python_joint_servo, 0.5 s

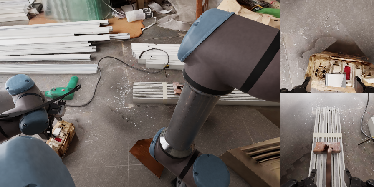R joints 17 -81 110 -100 -66 -312, 353 -591 144, 29 41 -87, 82 -57 0, 56. L joints -91 -106 -113 -52 90 -53, 517 114 82, 0 -1 -100, -80 60 0, 82. Camera 5 0 819, 51 -33 -79, -55 -84 0
right.servo_j([0.297, -1.407, 1.927, -1.743, -1.159, -5.438])
right.gripper.move(0.056)
left.servo_j([-1.596, -1.841, -1.968, -0.913, 1.563, -0.934])
left.gripper.move(0.082)

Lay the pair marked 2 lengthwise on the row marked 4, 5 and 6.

right.gripper.move(0.055)
left.servo_j([-1.596, -1.735, -1.857, -1.130, 1.563, -0.934])
left.gripper.move(0.087)
